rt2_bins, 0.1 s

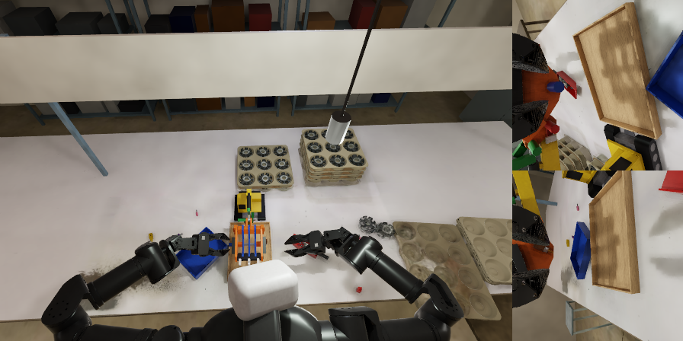R 373 -139 211, 9 85 -52, -99 11 1, 31. L 394 120 221, 24 -73 -64, 93 -3 37, 36. Camera -57 16 1258, 64 -3 -77, -5 -100 0

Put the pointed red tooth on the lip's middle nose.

0 126 121 119 120 130 126 170 128 128 128 128 128 128 157
